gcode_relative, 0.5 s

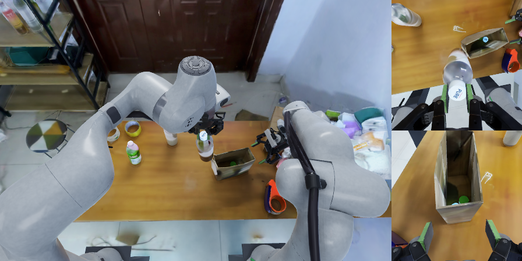R 460 -339 132, -19 70 -68, 97 26 0, 88. L 416 -69 427, 2 -10 -100, -14 -99 9, 31. Camera 64 -24 1108, 48 -2 -88, -2 -100 2

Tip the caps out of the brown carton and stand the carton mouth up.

T2 G91 G1 X-5.0 Y55.5 Z-17.1 A0.7 B0.4 C1.1 S19.5
